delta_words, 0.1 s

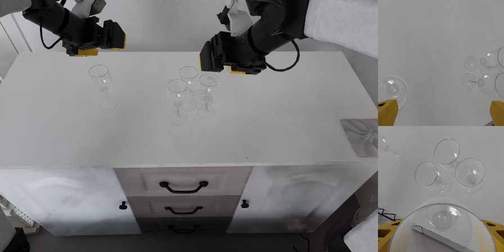R 69 367 464, -43 79 43, 89 33 31, 57. L -197 387 558, 46 78 43, 89 -37 -28, 83. Camera 602, 1 78 63, 100 -1 0

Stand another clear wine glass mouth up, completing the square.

R left 5 down 48 near 8 tipright 9 close 5 L left 19 down 14 away 6 tipaway 1 cw 2 tipleft 9 open 1
